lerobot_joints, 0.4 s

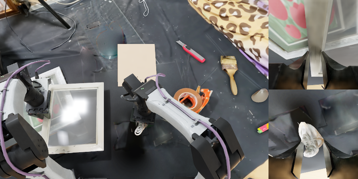R joints 37 108 79 -61 -1 49, 239 -12 78, -1 1 -100, -21 -98 -1, 40. L joints 27 110 84 -64 -1 25, 279 394 80, -2 1 -100, 5 -100 -1, 24. Camera 64 22 827, 40 -1 -91, -2 -100 0
{"right_j1.pos": 37.3, "right_j2.pos": 107.9, "right_j3.pos": 79.3, "right_j4.pos": -61.4, "right_j5.pos": -0.5, "right_j6.pos": 49.3, "right_grip.pos": 46, "left_j1.pos": 27.2, "left_j2.pos": 110.3, "left_j3.pos": 83.9, "left_j4.pos": -64.2, "left_j5.pos": -0.7, "left_j6.pos": 24.5, "left_grip.pos": 27}

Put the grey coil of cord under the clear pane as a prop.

{"right_j1.pos": 43.3, "right_j2.pos": 120.5, "right_j3.pos": 92.4, "right_j4.pos": -62.7, "right_j5.pos": -0.3, "right_j6.pos": 45.0, "right_grip.pos": 0, "left_j1.pos": 27.2, "left_j2.pos": 110.3, "left_j3.pos": 83.9, "left_j4.pos": -64.2, "left_j5.pos": -0.7, "left_j6.pos": 24.5, "left_grip.pos": 10}
